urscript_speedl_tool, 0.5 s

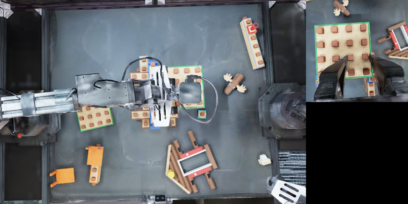R 365 666 -199, 0 100 -1, 88 -1 -48, 57. L 62 643 54, 55 84 1, 5 -2 -100, 45. Camera 856, -1 100 7, 100 1 0

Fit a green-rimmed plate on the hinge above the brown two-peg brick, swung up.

speedl(in_tool([0.000, 0.000, 0.000, 0.00, 0.00, 0.00]), a=5) # right
rq_move(27) # right
speedl(in_tool([-0.108, 0.077, -0.034, 0.00, 0.01, 0.03]), a=5) # left
rq_move(255) # left
